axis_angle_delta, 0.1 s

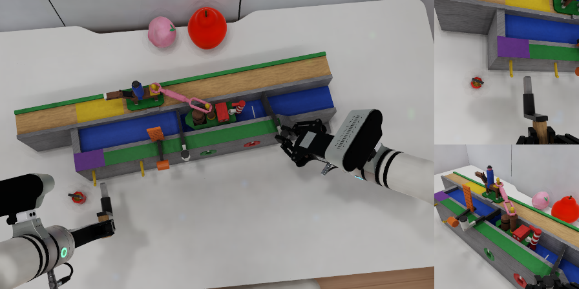R 374 -103 131, 50 58 -64, 76 -65 0, 15. L 246 235 142, 22 -25 -94, 9 -96 27, 16. Camera 165 48 932, 25 -3 -97, -12 -99 0

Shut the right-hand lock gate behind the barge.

right position: -0.1 0.9 0.2; rotation: 0.81 -0.05 0.59 0.3; gripper: 1.3
left position: 0.0 0.0 0.0; rotation: -0.76 0.61 -0.22 0.1; gripper: 0.0
